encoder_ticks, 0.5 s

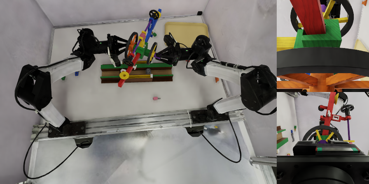R joints 25 82 39 46 -65 92, 251 -116 281, 0 100 2, -1 -2 100, 21. L joints -34 103 66 35 56 92, 325 19 285, 1 -100 -3, 0 3 -100, 26. Camera -145 5 885, 36 -2 -93, -9 -100 -2
2331,2976,2494,2567,1305,3098,21,1664,3224,2803,2441,2684,3095,26

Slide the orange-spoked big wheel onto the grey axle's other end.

2331,2976,2495,2567,1306,3100,0,1666,3235,2807,2459,2686,3088,0
